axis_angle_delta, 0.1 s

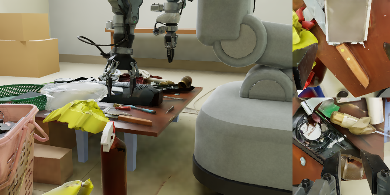R 261 -315 130, 0 -1 -100, -1 -100 1, 25. L 290 147 75, 0 18 -98, -57 -81 -14, 76. Camera -143 1069 318, 34 -91 -24, -94 -35 0

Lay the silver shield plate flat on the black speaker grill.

right position: 0.0 0.0 0.0; gripper: 2.6
left position: 0.1 0.7 -0.8; rotation: 0.54 0.84 0.08 0.3; gripper: 7.7
